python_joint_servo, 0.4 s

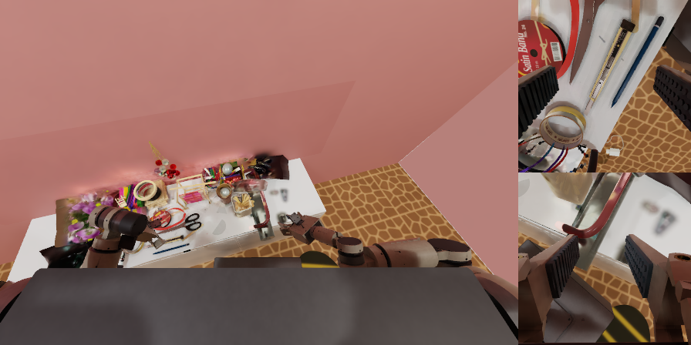R joints 132 -77 -7 106 4 -71 -118, 344 -111 165, 44 37 -82, 64 -76 0, 40. L joints -79 -99 112 -123 17 106 37, 303 410 111, 7 0 -100, -77 -64 -6, 75. Base. Head 0 58. Camera 129 -2 878, 53 -1 -85, 0 -100 0
right.servo_j([2.299, -1.352, -0.115, 1.842, 0.068, -1.232, -2.051])
right.gripper.move(0.040)
left.servo_j([-1.384, -1.731, 1.953, -2.148, 0.289, 1.852, 0.643])
left.gripper.move(0.075)
base.move(0.000, 0.000, 0.000)
head.move(0.000, 1.012)

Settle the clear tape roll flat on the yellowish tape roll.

left.servo_j([-1.480, -1.749, 2.073, -2.078, 0.275, 1.967, 0.780])
head.move(0.000, 1.011)
